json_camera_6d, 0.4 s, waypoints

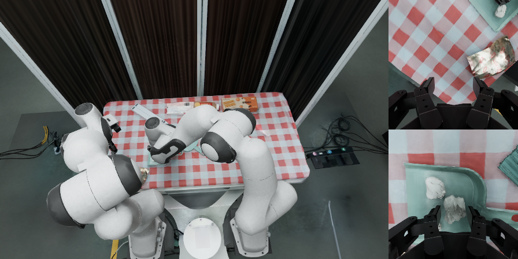R -184 138 1323, 1 51 86, 100 -3 0, 42. L -421 87 1171, 1 51 86, 70 61 -37, 60. Camera 1236, -1 -51 -86
{"right": {"position": [-0.184, 0.138, 1.323], "rotation": [-0.025, -0.859, 0.512, 1.000, -0.028, 0.002], "gripper": 0.042}, "left": {"position": [-0.421, 0.087, 1.171], "rotation": [0.716, -0.603, 0.352, 0.698, 0.613, -0.369], "gripper": 0.060}}

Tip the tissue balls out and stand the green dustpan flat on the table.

{"right": {"position": [-0.184, 0.113, 1.287], "rotation": [0.022, -0.857, 0.514, 1.000, 0.014, -0.018], "gripper": 0.042}, "left": {"position": [-0.421, 0.087, 1.171], "rotation": [0.716, -0.603, 0.352, 0.699, 0.613, -0.369], "gripper": 0.060}}
